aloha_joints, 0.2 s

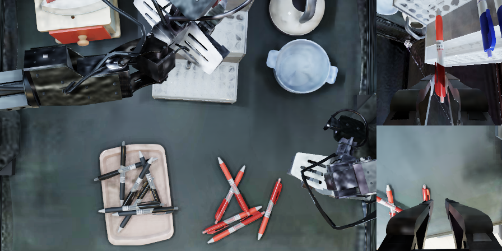R joints 16 -22 51 8 55 122, -91 -257 96, -13 5 -99, -33 -94 -1, 16. L joints 11 7 2 53 40 -67, 208 -44 287, 63 -59 -50, 68 73 -1, 11. Camera 1 1 852, 2 -1 -100, 1 -100 1
[0.199, 0.128, 0.027, 0.928, 0.695, -1.165, 0.19, 0.282, -0.378, 0.889, 0.133, 0.954, 2.132, 0.26]

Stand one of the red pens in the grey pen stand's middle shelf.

[0.199, 0.127, 0.028, 0.929, 0.695, -1.163, 0.00, 0.282, -0.378, 0.889, 0.133, 0.954, 2.132, 0.27]
